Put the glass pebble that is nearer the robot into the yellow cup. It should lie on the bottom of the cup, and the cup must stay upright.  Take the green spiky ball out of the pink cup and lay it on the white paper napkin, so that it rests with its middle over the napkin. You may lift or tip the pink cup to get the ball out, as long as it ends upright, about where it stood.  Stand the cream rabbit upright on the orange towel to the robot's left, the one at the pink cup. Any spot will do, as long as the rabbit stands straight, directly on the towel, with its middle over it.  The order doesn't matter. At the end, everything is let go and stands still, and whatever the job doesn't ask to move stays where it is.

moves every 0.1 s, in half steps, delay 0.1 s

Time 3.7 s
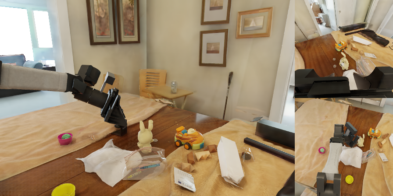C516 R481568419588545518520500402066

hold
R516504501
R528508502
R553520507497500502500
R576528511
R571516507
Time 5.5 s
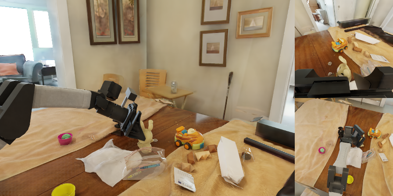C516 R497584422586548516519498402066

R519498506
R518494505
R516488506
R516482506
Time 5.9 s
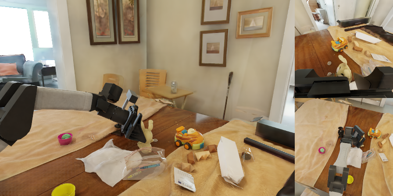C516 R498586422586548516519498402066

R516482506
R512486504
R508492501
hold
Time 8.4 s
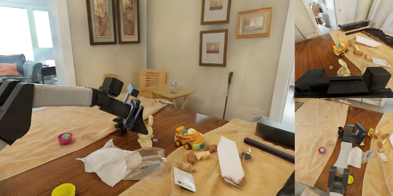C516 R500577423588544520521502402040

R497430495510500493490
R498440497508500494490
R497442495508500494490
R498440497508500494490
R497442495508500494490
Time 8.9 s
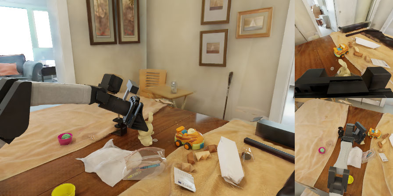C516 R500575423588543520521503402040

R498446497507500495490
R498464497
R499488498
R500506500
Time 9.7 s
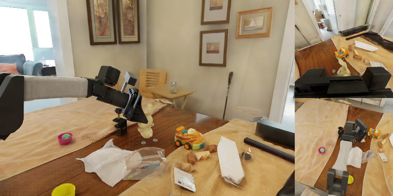C516 R500567423589540522521506402040

R501508502
R501508502
R501506502
R501506502
R501506502
R501506502
R501506502
R501504502
R501504502
R501504502
R501504502
R501506502
R501508502
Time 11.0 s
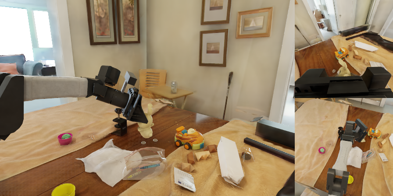C516 R500567423589540522521506402040

R500508500
R500508500
R500506500
hold
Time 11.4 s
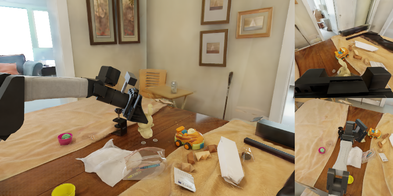C516 R500567423589540522521506402040

hold
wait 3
R482496503498494501490
R466492507497488500490
R439488511494480502490
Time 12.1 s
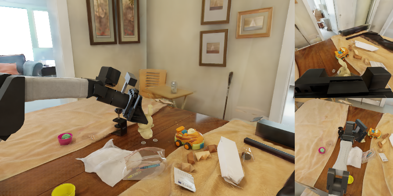C516 R500569423589541522522505402040

R416470512494472502490
R402436524500468500490
R400412528503464498490
R402412524504464499490
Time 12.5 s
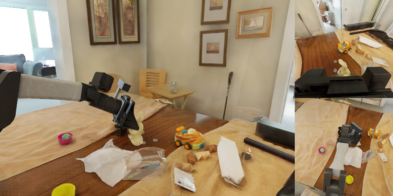C516 R487572426583546530535499406040

R403428519502466499490
R425446511502474499490
R422458511502472499490
R416462512502470499490
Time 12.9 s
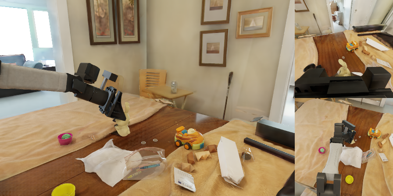C516 R475567429578547542548498412040

R404460513502466499490
R420454512504472499490
R418454511506470498490
R416458510506470498490
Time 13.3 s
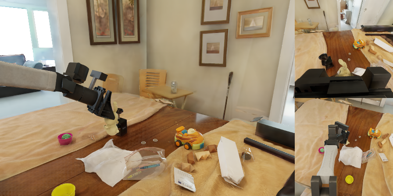C516 R463567432570549552560497420040

R405464508506466498490
R418464508506472498490
R415464508504470499490
R414464509507470500490
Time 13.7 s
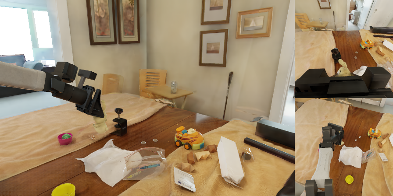C516 R452567435563549560570497429040

R404466509507466500490
R419466506507472500490
R417466507506470498490
R414466506506470498490
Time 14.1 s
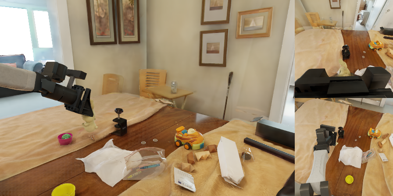C516 R440567438554549569580498439040

R404468506506466498490
R417466504507472500490
R417466504507470500490
R415466503507470500490
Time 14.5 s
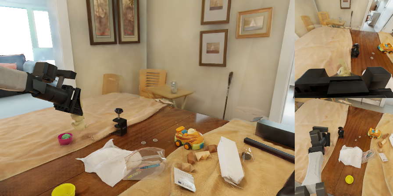C516 R428567441543549576588498452040

R406468505506466498490
R419468503507472500490
R416470502507470500490
R415476501506470501490
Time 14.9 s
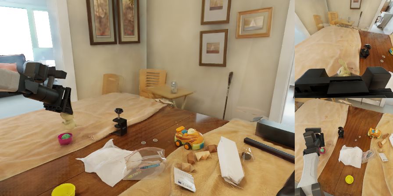C516 R416567443532549581594498465040

R406478502506466501490
R422476501507472500490
R422488501506472501490
R422502501504472499490
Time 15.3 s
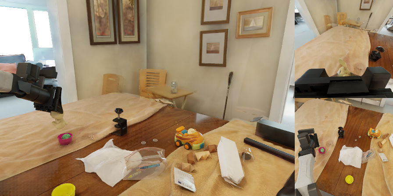C516 R403567446519548586598499479040

R411514501503470500490
R426516498500474500490
R427534497497474500490
R436546499497474500490
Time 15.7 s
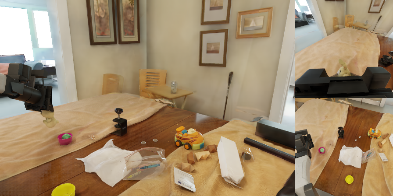C516 R392567448509545589600499491040

R436558499494474499490
R450554491493480500490
R462552490493486500490
R470546492496490501490
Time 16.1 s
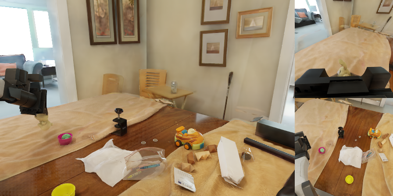C516 R384572450500545589600499501040

R474544491496490501490
R476550487493492500490
R481548487493494500490
R484544487496496501490
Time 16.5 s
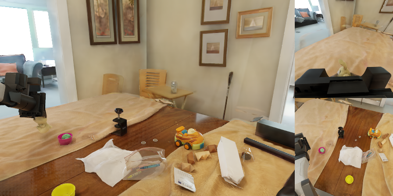C516 R383575450498545589600499503040

R486540488496496501490
R486540488496496501490
R488542486496496501490
R487538485494496502490
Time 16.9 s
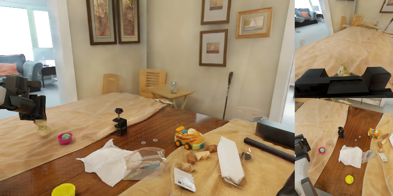C516 R382578451497544590600498504040

R489534484493496500490
R487526485496496501490
R487522485496496501490
R488522486496496501490
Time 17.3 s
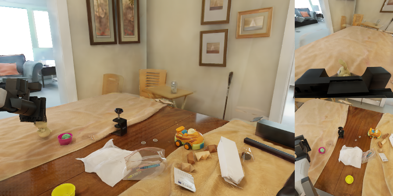C516 R382580450497545590600499504040

R488520486496496501490
R489516488
R493508493
R494504495
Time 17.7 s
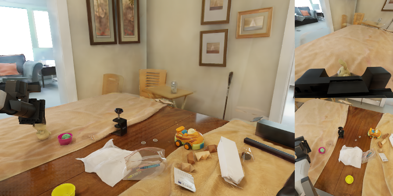C516 R381582449497546589600498505040

R494504495
R495504496
R495502496
R495502496
R495502496
R495500496
R498500497
R496500498
R496500498
R496500498
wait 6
R497500500498500501533
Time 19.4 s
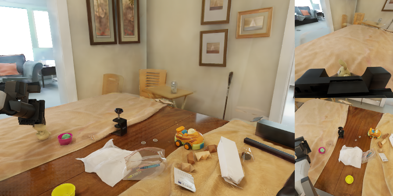C516 R381582449496546589600498505039

R497500500498500501533
R498496501501500502523
R515482511506504498500
R526482513508508497500
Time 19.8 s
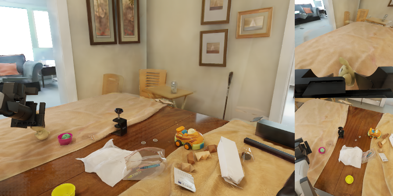C516 R377585447492549587600501509072

R524482513508508497500
R520484511505506497500
R517490507502506496500
R517488507503506498500
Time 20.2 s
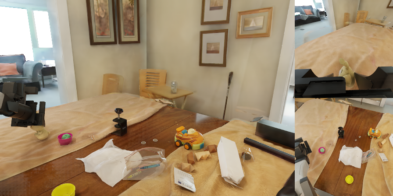C516 R377584448492548588600500508072

R512490506
R507490507
R502490506
R499490506
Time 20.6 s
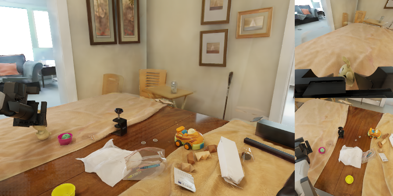C516 R379584448495548588600499506072

R499490506
R498492504
R500496503
hold
